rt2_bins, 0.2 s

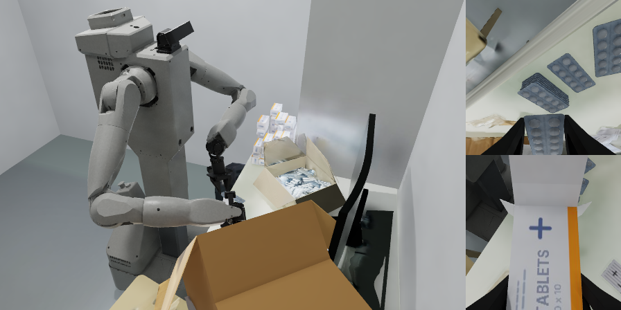R 442 -227 91, -31 56 -77, 87 49 0, 51. L 345 -69 92, 28 -25 -93, 66 75 0, 35. Camera 818 -1210 1134, -29 77 -56, 94 35 0

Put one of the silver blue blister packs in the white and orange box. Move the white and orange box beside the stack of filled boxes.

0 127 128 127 128 128 138 120 128 119 129 126 127 121 166
